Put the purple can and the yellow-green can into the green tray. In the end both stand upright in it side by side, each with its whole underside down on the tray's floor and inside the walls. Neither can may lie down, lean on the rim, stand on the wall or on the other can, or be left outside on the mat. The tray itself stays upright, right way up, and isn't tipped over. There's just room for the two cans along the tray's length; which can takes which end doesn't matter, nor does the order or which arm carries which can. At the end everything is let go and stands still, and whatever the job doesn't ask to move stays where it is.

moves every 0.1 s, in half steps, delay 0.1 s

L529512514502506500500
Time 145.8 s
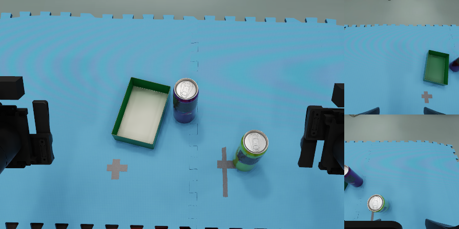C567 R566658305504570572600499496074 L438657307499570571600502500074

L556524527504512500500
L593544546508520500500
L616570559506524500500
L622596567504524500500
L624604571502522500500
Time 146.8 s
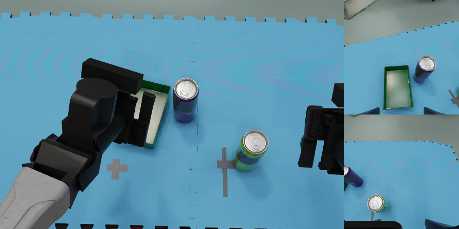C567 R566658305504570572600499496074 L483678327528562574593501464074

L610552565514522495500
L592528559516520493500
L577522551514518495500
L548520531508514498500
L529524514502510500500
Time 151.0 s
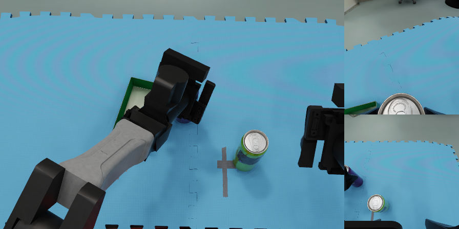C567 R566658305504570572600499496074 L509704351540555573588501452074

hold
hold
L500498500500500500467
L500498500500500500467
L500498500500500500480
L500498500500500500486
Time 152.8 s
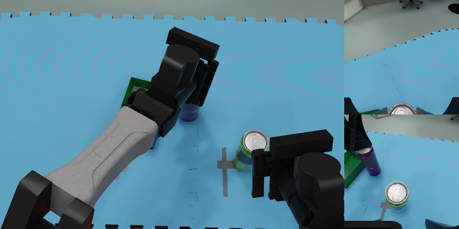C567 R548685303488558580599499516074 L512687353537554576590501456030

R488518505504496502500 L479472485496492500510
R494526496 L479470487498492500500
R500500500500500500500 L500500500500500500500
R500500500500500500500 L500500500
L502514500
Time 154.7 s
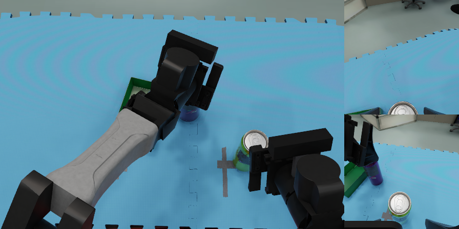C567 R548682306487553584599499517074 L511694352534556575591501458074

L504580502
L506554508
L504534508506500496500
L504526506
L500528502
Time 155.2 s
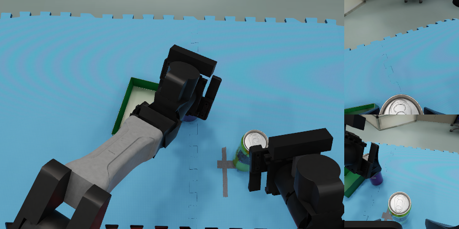C567 R548682306487553584599499517074 L512702353535556575590501457074

L500532498
L498534498
L498534496
L498532496
L498522496
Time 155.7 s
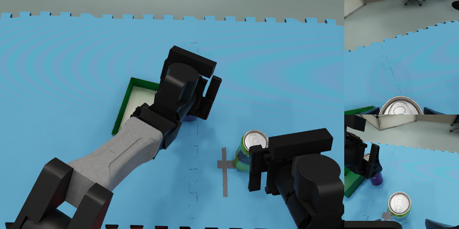C567 R548682306487553584599499517074 L512704353535556576590501457074

L500506500
L502494502
L502492504
L502494502
L500496500
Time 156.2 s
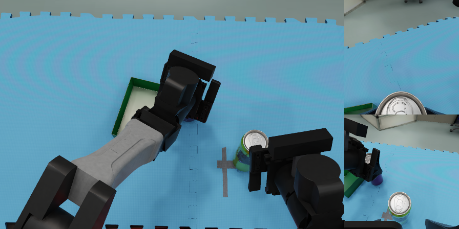C567 R548682306487553584599499517074 L512706353535556575590501457074

hold
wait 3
L500498500500502500467
L500498500500502500467
L500498500500500500481
L500498500498502500486
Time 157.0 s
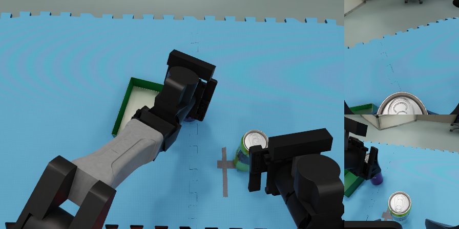C567 R548682306487553584599499517074 L512706353535556576591501458055

L500498498498502500486
L500498498498502500486
R495524514498500500500 L500466500498498500490
R492546529496498500500 L498436500
R485576549494498500500 L492408504498492500490
R482588561496496500500 L491382509500490498490
R480576565 L485368517506488498490
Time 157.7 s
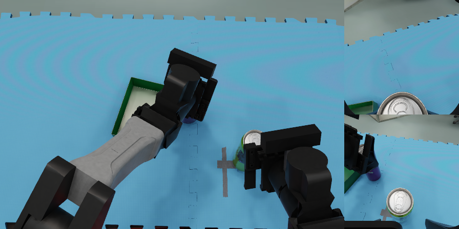C567 R547695309487561578599499517074 L511705351533561572591501458055

R478556567512498503500 L484358527512488495490
R480526565518498505500 L487376525514488495490
R482510561520498507500 L487402521512490495490
R489490549520500505500 L485424515510492495490
R490480541518500505500 L487434513508492498490
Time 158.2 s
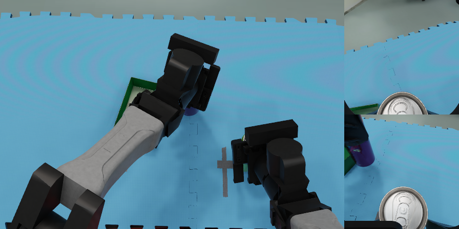C567 R544708315486563577598499518074 L511696353531560573592501460055

R492476533516500505500 L487432515510492495490
R494480528512500503500 L489428519512492495490
R493484524510500503500 L493430518514494493490
R493486520508500504500 L497438518514496495490
R495490516508500504500 L501460512510498495490
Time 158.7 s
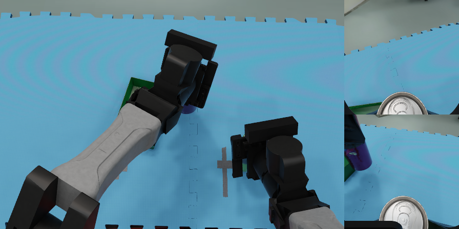C567 R544705318486558580598499518074 L509689354530558576593501463055

R496496508 L502488506
R498500504 L502512500
L502520498
R500504498 L502520498
R500504496 L502518498
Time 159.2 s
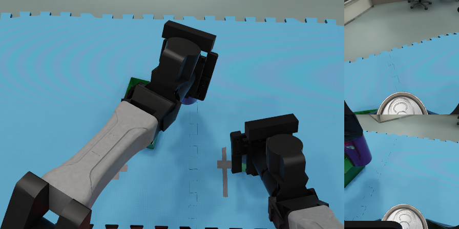C567 R543704320485556582598499518074 L510685355530555578593501463055

R502504496 L502518498
R502504496 L502518498
R502504496 L502518498
R502504496 L502518498
R502504496 L502518498
R502504496 L500516498
R502504496 L500514498
R502504498 L502512500
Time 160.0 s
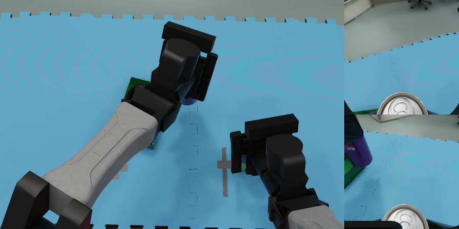C567 R543704320485556582598500518074 L509685355530555578593501463055

R502504496 L502510500
R502504496 L502510500
R502504496 L502510500
R502504496 L502508500
R502504496 L502504500
R500504496
R500502498
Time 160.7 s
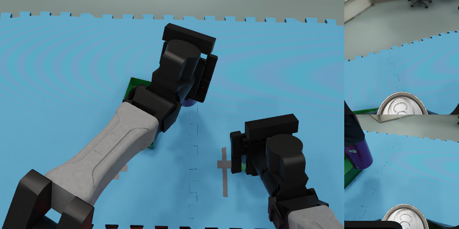C567 R543704320485556581598500518074 L510687355530556577593501463055

R500502498
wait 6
R502500500498500500466
R502500500498500500466
R500500500498500500480
R500500500500500498486
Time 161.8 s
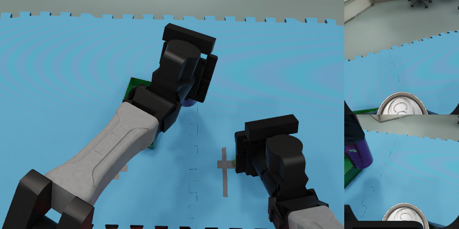C567 R543705319485556581598500518055 L510687355530556577593501463055

R500500500500500498486
R502500500500500498486
R502482500 L478498503
R502462500 L454498507
R502436500 L421498513500498500490
R500410500 L393500517500496502490
R491384511 L391498515
R478356529514500503490 L407484512508498500490
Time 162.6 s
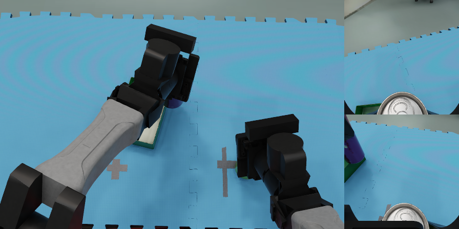C567 R544703315486565575598500518055 L495695357526561575594500467055

R451354549522500505490 L436478508512502499490
R431364556526500504490 L452494503512502499490
R421396555524502505490 L472506502510504499490
R423422551520504505490 L484512501512506499490
R433444552516508505490 L492516504512504497490
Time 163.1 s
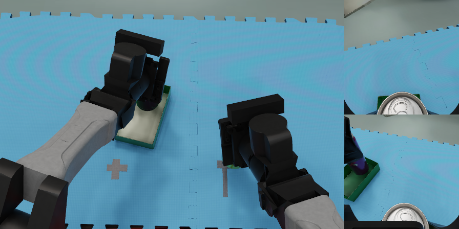C567 R531689319481562576597500524055 L485700358524561576595500469055

R441458552516510505490 L496526506512504497490
R449456549516512505490 L496534504508504500490
R451448551518510505490 L496544502
R455440555522510507490 L494546498
R459434555525508509490 L492542496
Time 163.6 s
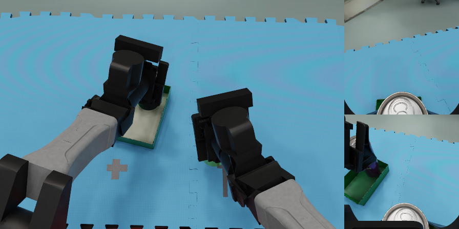C567 R521692322483565574597499523055 L486704359526557578595500468055

R473436548523508509490 L492528496
R481438545523508509490 L492518496
R487438543523508509490 L492518494
R488440541522508507490 L492518492
R486440541522506507490 L492520492
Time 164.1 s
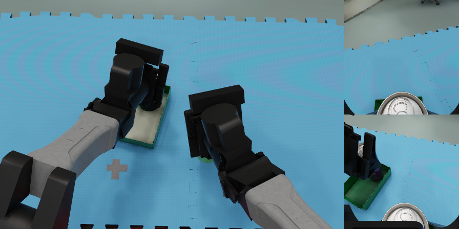C567 R519692323484564575598499522055 L486705360526556579595500468055

R486440541523506509490 L492520492
R486444537521504509490 L492518492
R490456529516502507490 L492516492
R493470518512502505490 L492516492
R495482510508500504490 L493516490494500502490
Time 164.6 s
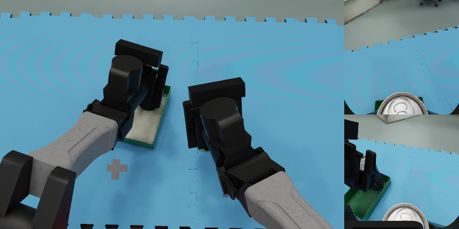C567 R518686327485558580598499519055 L486705360527554579594501467055

R496488504 L493516490494498502490
R498492502 L493516490494498502490
R500494500 L493516490494498502490
R500496498 L493516490494498502490
R500496498 L493514490494498502490
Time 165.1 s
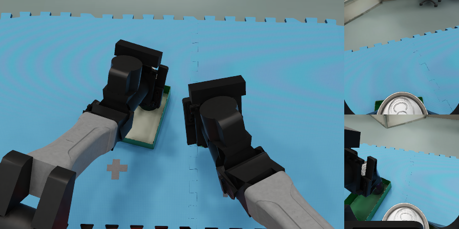C567 R517685328484557581598500519055 L486705360528554580594501467055

R500496498 L495514490494500502490
L495514490494500502490
L496514492494500502490
L496514492494500502490
L496512492494500502490
L496512492494500502490
L496512492
L496512492
L496512492
L496512492
L496512492
L496512492
L496512492494498502520
L496512492494498502520
L496512492494498502516
L504490508
R500504498 L513462523514500495500
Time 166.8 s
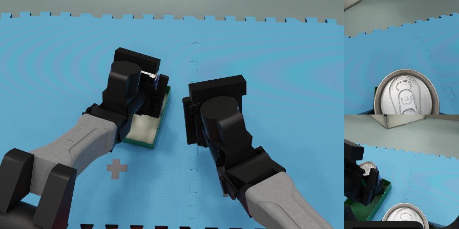C567 R517684328484556581598500519055 L483713355525563573594500467074

R500504498 L516450531520500495500
R500504498 L516450529520500495500
L514452529518500495500
R500504498 L504432506516500495500
R502504498 L493414478514500495500
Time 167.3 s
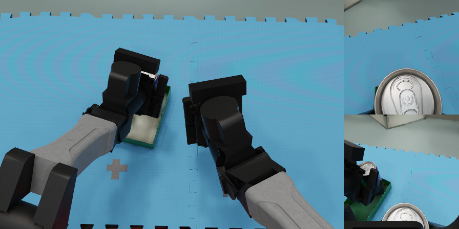C567 R517684328484556581598500519055 L483712356525561575595501467074

R502504498 L475388443512500495500
L457370416510500497500
R474504508 L421386421506506498500
R447504515 L383418429500514500500
R408506530 L350464437492520500500
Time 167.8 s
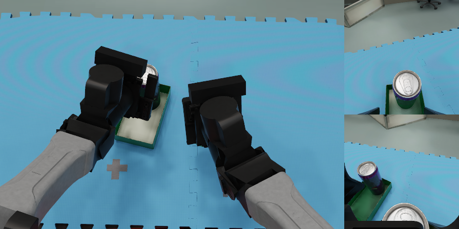C567 R515683328483556581598500521055 L474686347527550582595502467074

R383510545 L344500433484526503500
R383528549496508498490 L374514430480532501500
R398546542492512494490 L406510430482538499500
R422558535488514493490 L438502434484540497500
R438564532487516491490 L456496443488536495500
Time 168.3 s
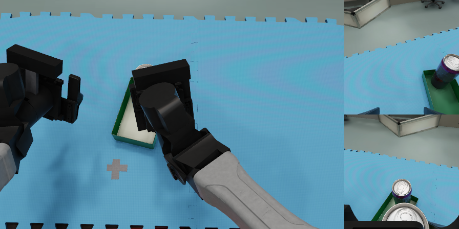C567 R488680336476552582597503526055 L440684341530554578593503463074

R454564527489516491490 L489490457492530494500
R461562524491514491490 L510482471496524494500
R475558518491512491490 L523480479498518494500
R483556515491512491490 L525480482498514492500
R497550510491512491490 L521480485498510494500
